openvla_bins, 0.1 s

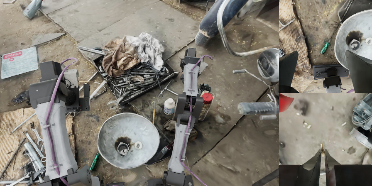R 285 -46 1016, 37 28 88, 63 62 -46, 7. L -252 64 693, -1 13 99, 100 -8 2, 87. Camera 852, -2 -57 -82

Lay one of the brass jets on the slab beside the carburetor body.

128 128 128 129 128 128 8 128 128 128 128 128 128 255
